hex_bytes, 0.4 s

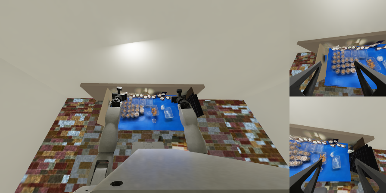R 339 738 426, 8 65 76, 99 -15 2, 89. L -246 717 441, -9 61 79, 99 16 -1, 89. Base. Camera 1399, 0 86 50, 100 0 0

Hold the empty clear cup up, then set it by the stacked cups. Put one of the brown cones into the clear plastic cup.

80080080080080080003280080080080080080001E9078097FC
